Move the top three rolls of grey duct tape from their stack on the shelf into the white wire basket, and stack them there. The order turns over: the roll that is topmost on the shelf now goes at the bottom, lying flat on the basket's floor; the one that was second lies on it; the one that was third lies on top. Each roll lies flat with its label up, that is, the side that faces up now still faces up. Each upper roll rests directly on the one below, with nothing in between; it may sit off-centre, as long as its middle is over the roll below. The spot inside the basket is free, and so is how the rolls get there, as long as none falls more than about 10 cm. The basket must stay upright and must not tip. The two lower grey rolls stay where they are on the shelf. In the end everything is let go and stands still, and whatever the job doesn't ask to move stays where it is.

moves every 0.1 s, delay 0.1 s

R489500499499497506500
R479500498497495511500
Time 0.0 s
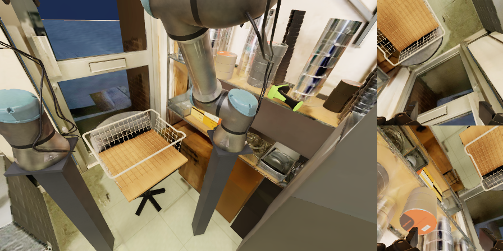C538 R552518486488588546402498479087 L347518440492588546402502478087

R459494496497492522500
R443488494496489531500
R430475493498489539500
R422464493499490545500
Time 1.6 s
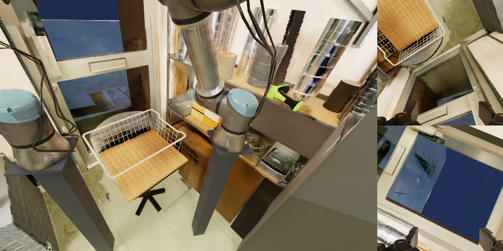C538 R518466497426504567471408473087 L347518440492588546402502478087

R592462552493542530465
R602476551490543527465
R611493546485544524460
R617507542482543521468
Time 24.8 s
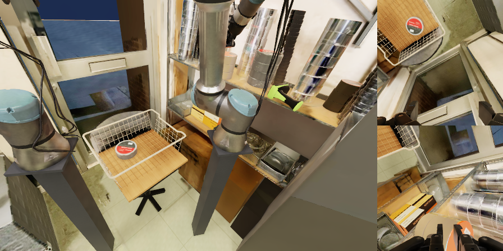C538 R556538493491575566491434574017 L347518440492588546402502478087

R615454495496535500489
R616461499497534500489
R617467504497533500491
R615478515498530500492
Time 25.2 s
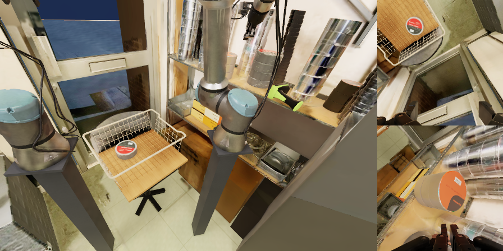C538 R580528493508577564510436576007 L347518440492588546402502478087

R613486525499527500494
R604496536501521500500
R596504545502517500500
R578508544502512500500
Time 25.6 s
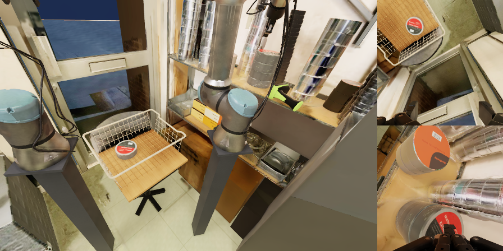C538 R609524500523578559528437572000 L347518440492588546402502478087

R562510540502509499500
R541508529501506499500
R525506519501503499499
R514503510
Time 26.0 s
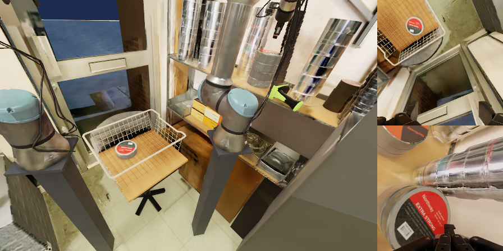C538 R623526508527577558533436569000 L347518440492588546402502478087

R507501505
R504500502
R502500501
hold
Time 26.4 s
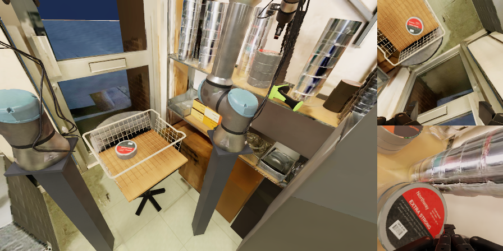C538 R624527510528577558533436569000 L347518440492588546402502478087

hold
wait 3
R503505510
R507511521
R513517534
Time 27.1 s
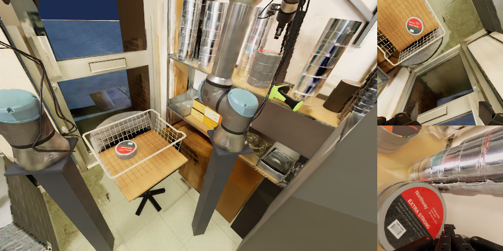C538 R625527510528576558533435569000 L347518440492588546402502478087

R517521543
R519523547
R520524549
R518526545
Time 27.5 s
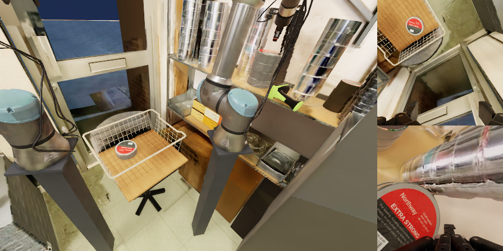C538 R629532521528576558533435569000 L347518440492588546402502478087

R516528541
R512531532
R509533524
R507533516
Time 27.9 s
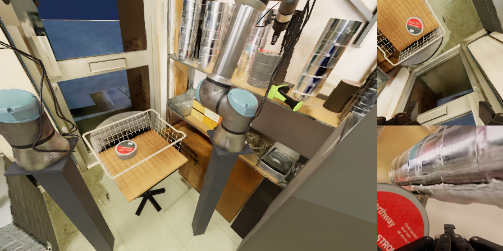C538 R632538529528576558533435569000 L347518440492588546402502478087

R505532511
R501525502499501501499
R497517495498501501499
R493510488497501502499
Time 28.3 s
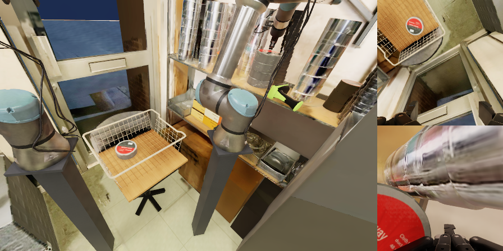C538 R634545532528576558533435569000 L347518440492588546402502478087

R491505482496500502499
R488502478495500503499
R487501474494500503499
R486501473493500503499
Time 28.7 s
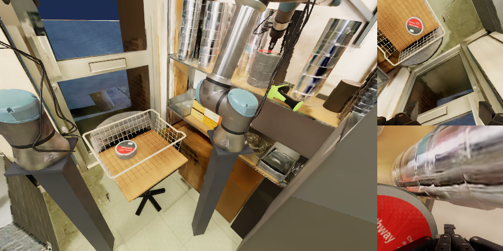C538 R632547529527578556535438570000 L347518440492588546402502478087

R486500472493500503499
R486500472494500503499
R487500473494500503499
R491487478497500501499
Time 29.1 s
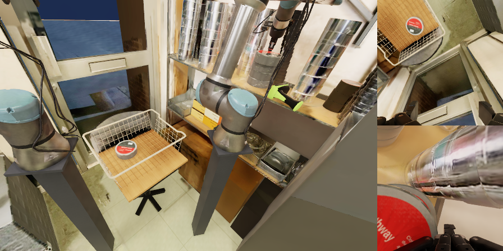C538 R629547522525582552536442573000 L347518440492588546402502478087

R495473483500500499499
R490462474507504496521
R482454464513507493521
R471457449518511490540
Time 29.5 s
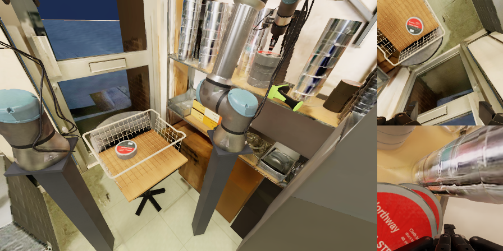C538 R627542517525582552537442573000 L347518440492588546402502478087

R462464438521514488540
R458471431521516486540
R456476428521517485540
R462482436518515487540
